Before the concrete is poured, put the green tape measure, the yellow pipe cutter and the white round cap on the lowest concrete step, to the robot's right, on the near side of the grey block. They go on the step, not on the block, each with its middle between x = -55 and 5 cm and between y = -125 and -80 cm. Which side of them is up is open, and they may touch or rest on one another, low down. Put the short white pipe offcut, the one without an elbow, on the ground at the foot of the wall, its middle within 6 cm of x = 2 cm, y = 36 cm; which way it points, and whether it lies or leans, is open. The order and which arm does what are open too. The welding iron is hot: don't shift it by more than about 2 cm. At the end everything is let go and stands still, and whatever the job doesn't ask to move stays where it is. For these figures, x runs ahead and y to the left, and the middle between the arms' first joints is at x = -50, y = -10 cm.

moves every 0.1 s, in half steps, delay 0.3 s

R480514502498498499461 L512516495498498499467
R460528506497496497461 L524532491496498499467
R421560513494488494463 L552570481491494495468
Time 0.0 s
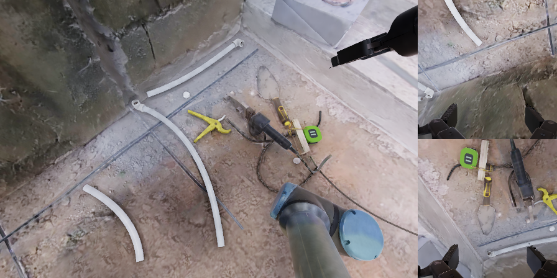C567 R584583341487588545405502467088 L385586269483589543407499464088

R396580518490482493480 L567592473488490492484
R372598521486474491500 L584616468485484489500
R368598521485472489500 L584620466481482488500
R368602521483468486500 L586626466480480485500
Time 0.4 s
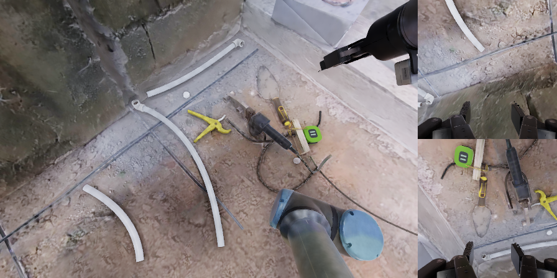C567 R575590342487589543407504463051 L391594267483590540407499462056

R368604521482468484500 L586626466478480485500
R372608521480466485500 L584628468476480484500
R372606521480464483500 L582628467475480486500
R376610520480464485500 L577632470475480486500
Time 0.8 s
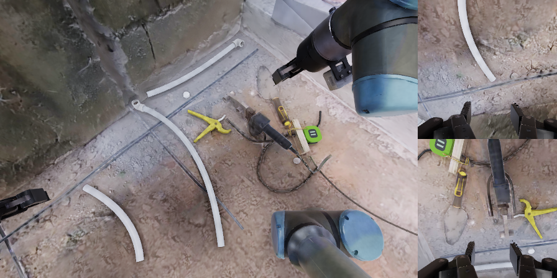C567 R552608346487594531416506447049 L406616261487595527412502452055

R376612520480464483500 L574634471478480485500
R381618519481466486500 L567638475481482488500
R383620520481466486500 L560640475483484488500
R393628519485470489500 L543626482487490494500
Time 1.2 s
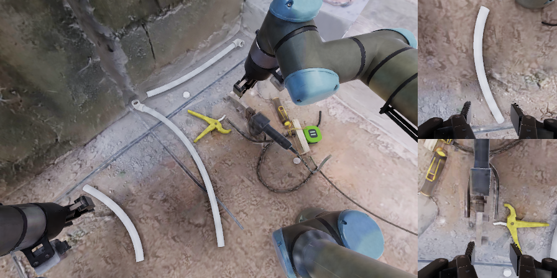C567 R529627350491598516430505429049 L420639255494599511419501441055

R400632519485474489500 L529608488491494495500
R425628512490482491500 L514574496
R445620510494488494500 L508556496
R474590504497494497500 L501526498
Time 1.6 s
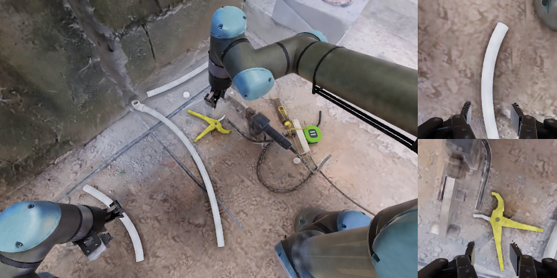C567 R509649353497600504446502416049 L430662251499600501425500434055

R487568500 L501512498
R496530499
R499514497
hold
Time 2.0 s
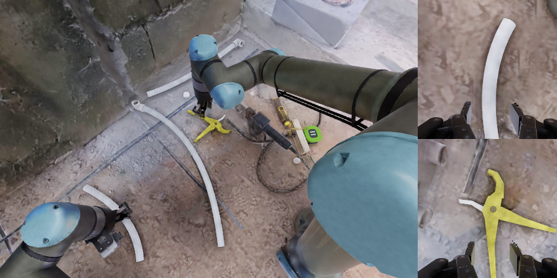C567 R500669355500600500452500412049 L431672251500600500425500433055

hold
R505518497500498500500 L500522500
R508534494500496500500 L501542503
R508546494 L500558500
R505542497500496500500 L500552500
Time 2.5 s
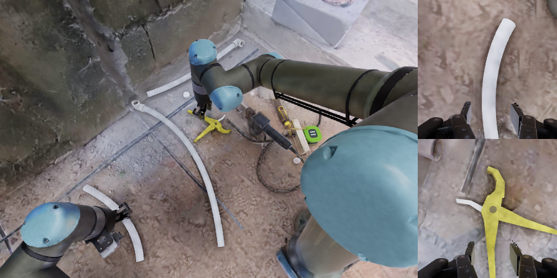C567 R499671355501600500452500412049 L431672251500600500425500433055

R502536501 L501544498
R502530501 L500536500
R500516500500500500460 L500520500500502500460
R502508501500500500460 L498508499500502500460
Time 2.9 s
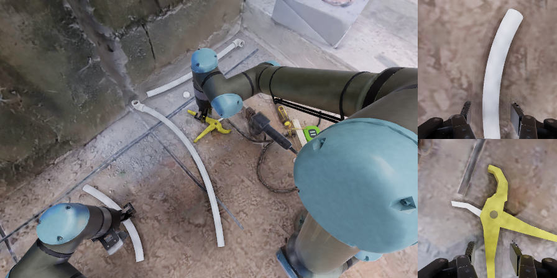C567 R500678354500600500454500411049 L432680251500600500425500433055

R500500500500500500460 L499500497500500500460
R500500500500500500471 L499500497500500500462
R500500500500500500473 L499500497500500500475
R500500500500500500473 L500500500500500500475
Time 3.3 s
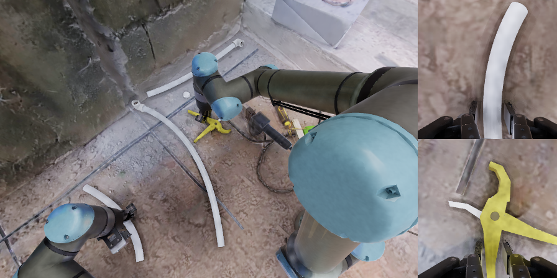C567 R500681354500600500455500411028 L432684251500600500425500434032

R500500500500500500473 L500500500500500500475
L500502500
hold
hold
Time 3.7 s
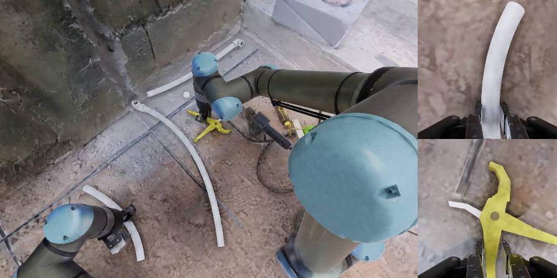C567 R500681354500600500455500411027 L432684251500600500425500434026

hold
hold
R501482498 L498478499
R501466496 L498456499
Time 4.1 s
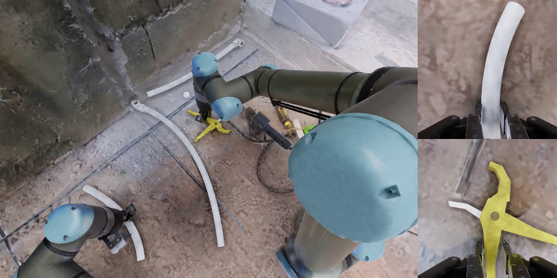C567 R500681354500600500455500411027 L432684251500600500425500434026

R502448482 L487420515503488499490
R501444471 L473402527504474499490
R502412467 L444414552506448500490
R501384475 L427440565508432500490
R501350490 L416476572510420501490
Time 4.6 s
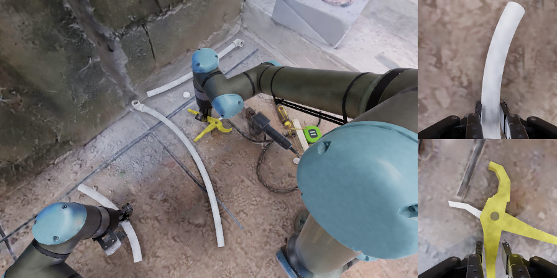C567 R501675352501600500455500411027 L430675252500600501427500431026

R503340497 L421486572511418499490
R525338506 L425498566511418499490
R549346511 L427498565511418499490
R590372520502502501490 L427500565510420501490
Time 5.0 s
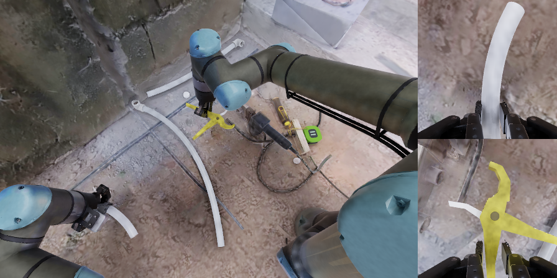C567 R501655348501600499455500411027 L418665263499600506461505408026

R614396523502504501490 L425498566510420501490
R645436527500506500490 L419498571510420501490
R653462527500506500490 L413498575511418499490
R661486530500508500490 L405502583508432500490
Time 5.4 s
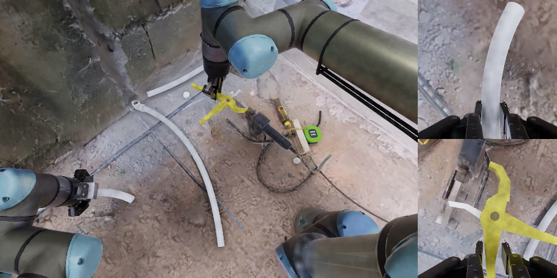C567 R512629350500600500454500411027 L405665275495599510511511401026

R659494529502508501490 L399504588508446500490
R661498530500508500490 L404528585504472501490
R661498530500508500490 L410548581502488501490
R661498530500508500490 L439566554
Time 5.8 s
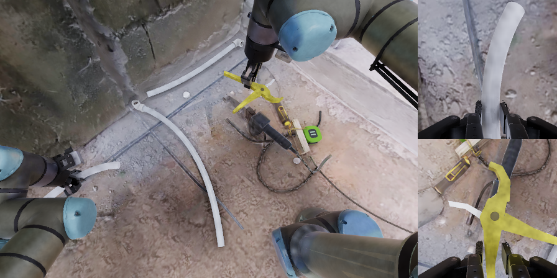C567 R539622355500600500450500413027 L389665289489599512554516417026

R661498530500510500490 L463568532
R660498531500510500490 L488554511
R659498533500510500490 L492538506
R658500537500508500490 L497514501
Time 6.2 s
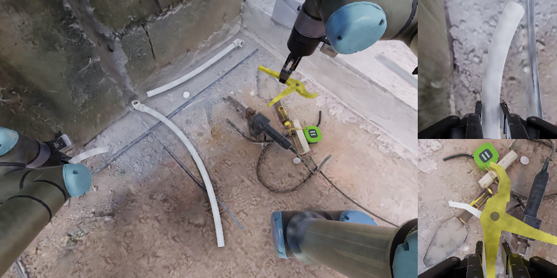C567 R568622360500600500446500416027 L375674302488598513560518422026

R659500542500508500490 L498506499
R659500548502508501490 L498500499500500500516
R656498549502508501490 L498500499500500500516
R655500555500508500490 L501482498500500500516
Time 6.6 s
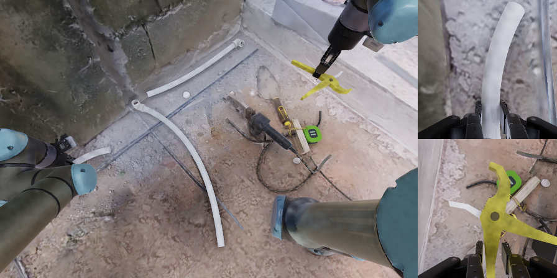C567 R596622366500600499441500419027 L374680303488598513560518422026

R653498559500508500490 L504464495500500500509
R652500564500508500490 L509426492
R649500566500508500490 L512404489
R647504573 L520386483
